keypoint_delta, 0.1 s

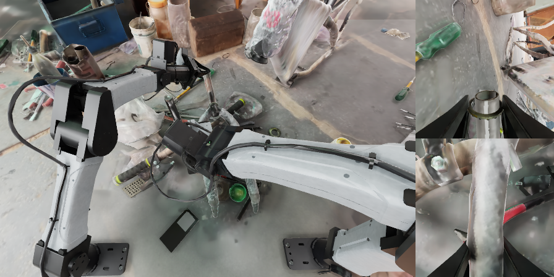R -9 487 201, -7 91 40, 98 -1 21, 29. L -10 459 539, 77 42 48, 47 -88 1, 37. Camera 551, 1 88 48, 100 -1 0

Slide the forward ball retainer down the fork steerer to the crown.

R500500500509500502491500498 L501495499495513501502494501
